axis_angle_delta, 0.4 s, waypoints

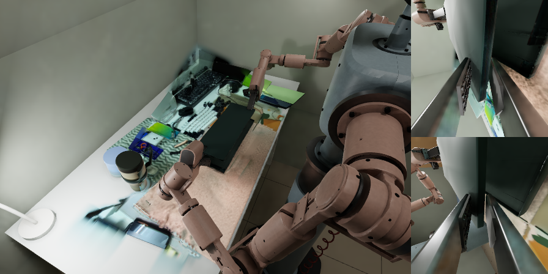R 373 -287 85, -9 89 -44, 0 -44 -90, 15. L 453 57 86, 10 -91 -39, 1 40 -92, 19. Camera 137 677 822, 32 -65 -69, -90 -44 0

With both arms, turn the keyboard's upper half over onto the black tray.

right position: 0.0 -0.1 -0.5; rotation: -0.99 -0.12 0.00 1.6; gripper: 1.2
left position: -0.1 0.0 -0.6; rotation: 0.98 -0.09 -0.18 1.8; gripper: 1.5
